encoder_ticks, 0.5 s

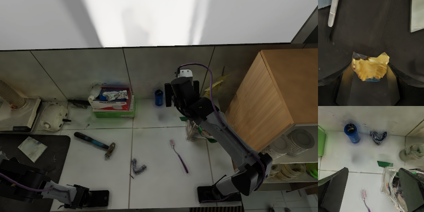R joints 34 88 91 -42 25 17, 377 -135 287, 82 3 -57, 6 -100 2, 87. L joints 76 98 61 -34 12 32, 100 634 43, 28 25 -93, 66 -75 -1, 55. Camera -91 -28 991, 51 -1 -86, -4 -100 0
2430,3048,3078,1575,2336,2245,87,2911,3160,2740,1660,2184,2416,55

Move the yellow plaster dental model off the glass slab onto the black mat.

2472,3141,3013,1772,2411,2271,87,2917,3157,2693,1715,2209,2421,14
